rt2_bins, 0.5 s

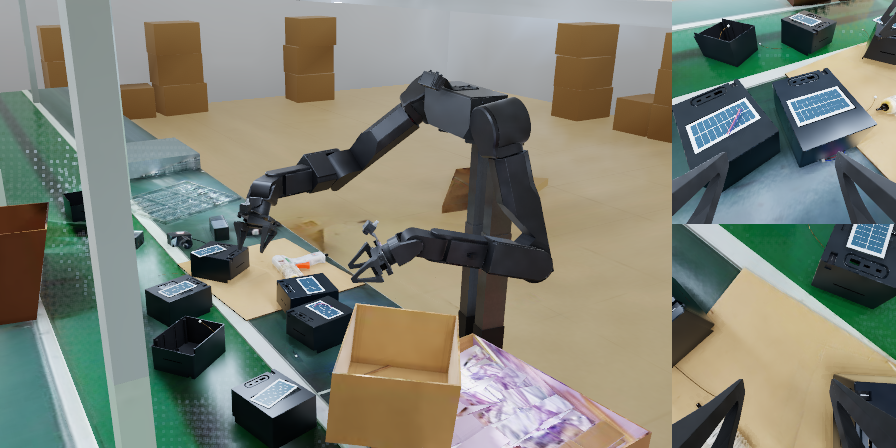R 590 -107 130, 36 43 -82, 77 -64 1, 65. L 381 165 138, 85 -24 -46, -27 -96 0, 84. Camera 971 1695 867, -31 -89 -34, -94 33 0

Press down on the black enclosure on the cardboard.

0 157 80 126 135 123 84 82 128 128 128 128 128 128 38
